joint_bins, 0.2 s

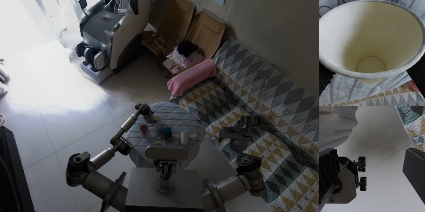R joints 147 -63 -57 -106 19 148 -1, 348 -441 175, 1 2 -100, 0 -100 -2, 72. L joints 1 100 -90 -35 -10 72 -142, 591 84 39, 25 -33 -91, 93 34 13, 71. Camera -170 28 1333, 56 1 -83, 3 -100 2

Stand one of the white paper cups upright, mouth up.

128 128 128 128 128 128 128 253 127 128 128 130 128 127 128 250
